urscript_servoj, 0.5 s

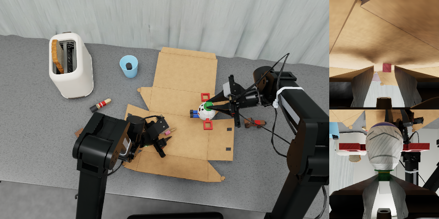R joints -2 119 88 -61 -69 -96, 389 -107 230, 0 94 -35, -100 0 1, 18. L joints -19 132 46 41 35 29, 361 30 16, 35 -72 -60, 88 47 -4, 36. Camera 60 52 956, 40 -2 -92, -2 -100 1
servoj([-0.0425, 2.0840, 1.5284, -1.0658, -1.2089, -1.6673]) # right
rq_move(201) # right
servoj([-0.3245, 2.2992, 0.7947, 0.7230, 0.6028, 0.5042]) # left
rq_move(146) # left

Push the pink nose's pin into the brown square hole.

rq_move(255) # right
servoj([-0.3260, 2.3060, 0.7961, 0.7378, 0.5969, 0.5017]) # left
rq_move(255) # left
